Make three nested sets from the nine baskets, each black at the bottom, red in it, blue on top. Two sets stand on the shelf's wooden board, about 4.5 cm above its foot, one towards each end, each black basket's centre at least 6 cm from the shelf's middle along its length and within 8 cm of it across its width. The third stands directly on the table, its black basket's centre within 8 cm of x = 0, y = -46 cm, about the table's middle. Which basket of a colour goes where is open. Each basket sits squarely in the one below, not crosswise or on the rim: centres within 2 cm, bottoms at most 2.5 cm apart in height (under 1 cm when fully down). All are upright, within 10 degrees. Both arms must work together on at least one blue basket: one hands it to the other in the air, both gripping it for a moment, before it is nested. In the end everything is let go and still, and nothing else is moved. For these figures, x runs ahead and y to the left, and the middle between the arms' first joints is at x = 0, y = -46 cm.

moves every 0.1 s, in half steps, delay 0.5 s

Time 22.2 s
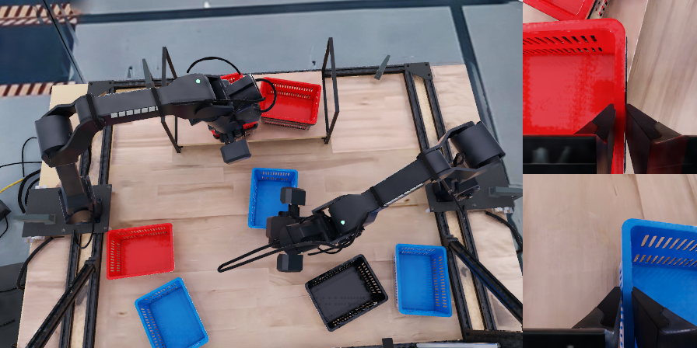C569 R501728301437575519506480598005 L481711359519595526528520406007

R438410531501486501496 L464444451460530469500
R435418531501486501496 L539440432460528469500
R446440526500488500496 L566450436469518478500
R458456520500492500496 L554466454479510487500
R480482509 L527486479491504497500
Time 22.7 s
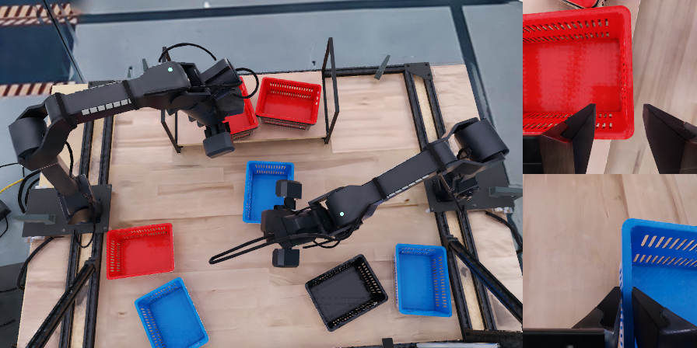C569 R497718303437576518504480598005 L472702358529595515523509403030

R493496501 L510494493
hold
hold
hold
hold
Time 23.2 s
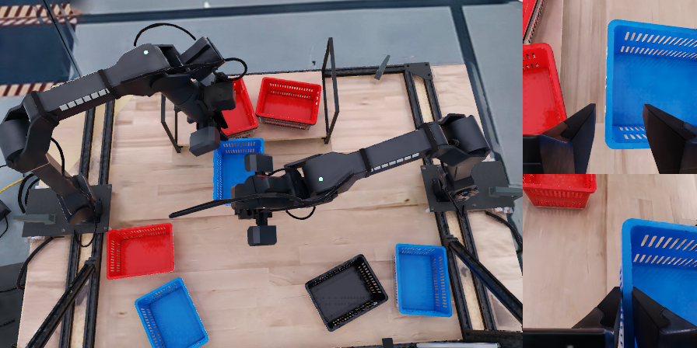C569 R483702310435575512495481598005 L478691345546587485505481402030

L503524503
L507544507497500500500
L503558506497500500490
L500552503497500500490
L500530500500500500473
L501510499500500500478
L501500499500502500489
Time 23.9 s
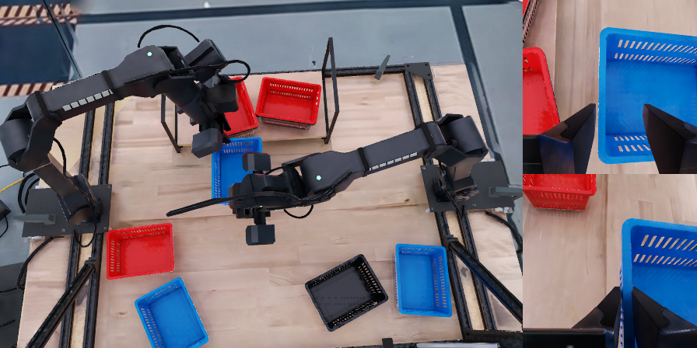C569 R483702310436576512495481598005 L479694345546587484505480402030

hold
hold
hold
hold
hold
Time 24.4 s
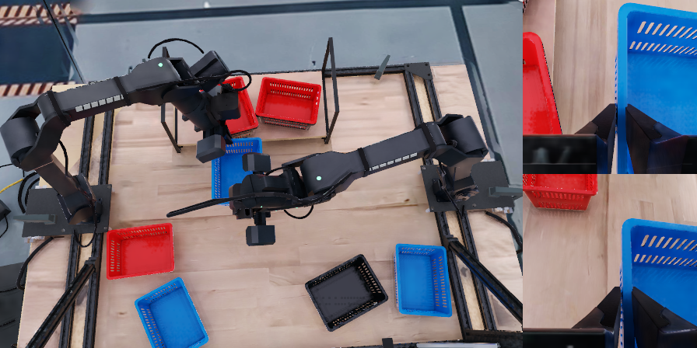C569 R483702309436576511495481598005 L479702346546587483505479402005

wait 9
R501500501500500500527
R500500500500500500527
R500498500500500500521
R500496500
R516480490501498499500
R531466477501496496500
R562476449500490494500
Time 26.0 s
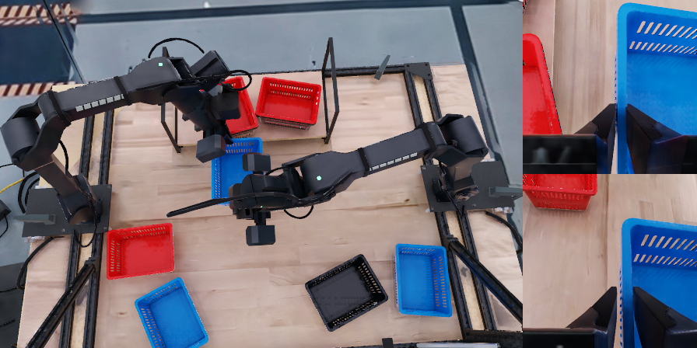C569 R483702309436576511495481598019 L479702346546587483504478402005

R583492427500484492500
R594518413501482490500 L494480520500494500496
R594528410501482490500 L489460540500490500496
R593536412503484489500 L481444574500484500496
R590538409501484490500 L475444596500482500496
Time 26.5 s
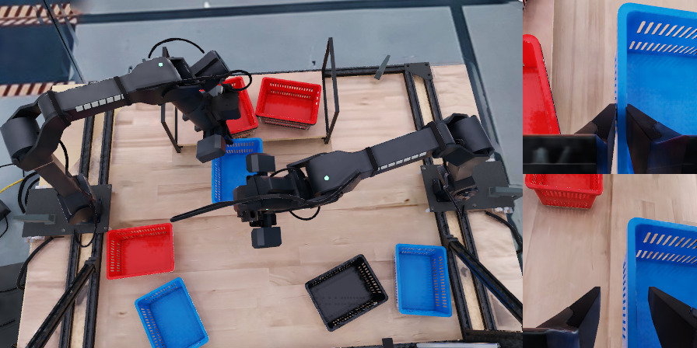C569 R487698306437577510492480598030 L479702346546587483504478402005

R590540409501484490500 L470466616500480500496
R591542410503484489500 L468492623500482500496
R591540410501486490500 L468512623500482500496
R591542413501488490500 L468516620501484499496
R589544416503488491500 L475514591500488497496
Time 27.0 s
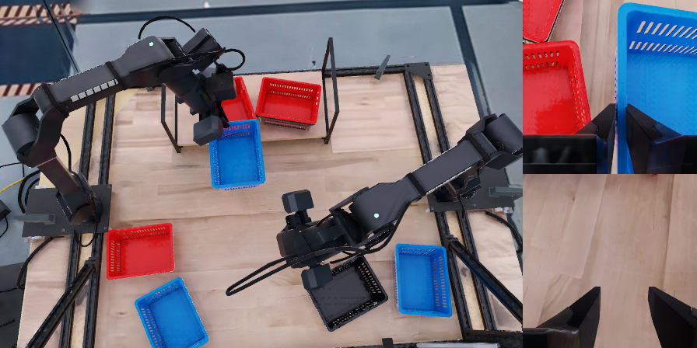C569 R510702285442581502475480595030 L477694356547587487512479403005

R584542418504488493500 L483510565500492497496
R566532436503490494500 L492504531
R548524452503494494500 L499502510
R521510479
R506502491
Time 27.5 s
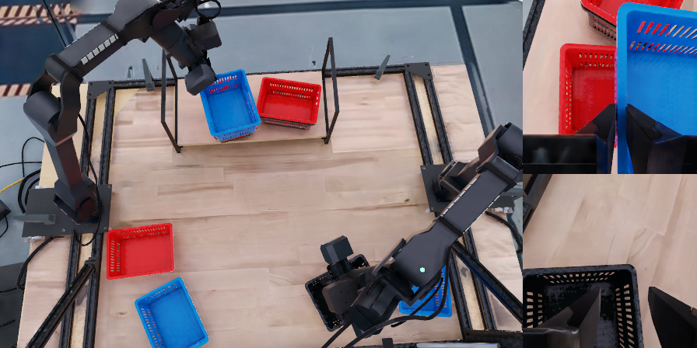C569 R533712262449586497462481590030 L469694386549587495527479406005

hold
hold
hold
hold
R499522499 L500518503501500501496
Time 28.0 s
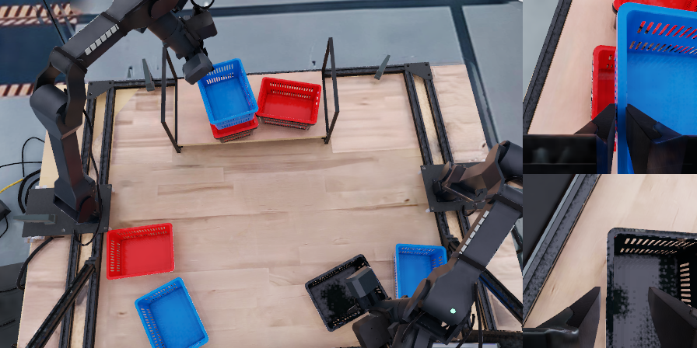C569 R545718250452588496456480587030 L467695392550586496530478407005

R500546497 L501538507503500503496
R500558497500500500491 L500552506
R500552497499498501491 L500556503
R499530499499498501472 L500552500
R499512501500500500477 L501542501
R500500500500500500489 L500524500503500500526
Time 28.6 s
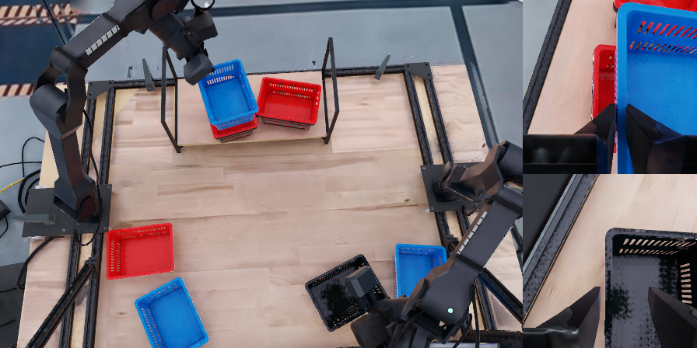C569 R545720250452588496456480588030 L467697392550587496530479407005

L500508500501500501526
R497486511501498499500 L496486487500500503521
R493470518500496500500 L494466475499502501500
R482464535500488503496 L490460453499504504500
R478468548501482501496 L487460439499506504500
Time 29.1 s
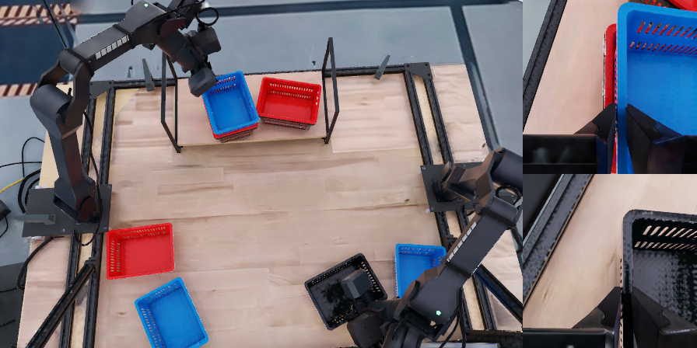C569 R545729250451587495456480587005 L467709393549587497530480407007

R473476555501480501496 L487468431499506504500
R473478555501482501496 L487472431499506504500
R479490544501484501496 L488482446
R482494533500486500496 L488490460499502504500
R493498516500492500496 L491496480
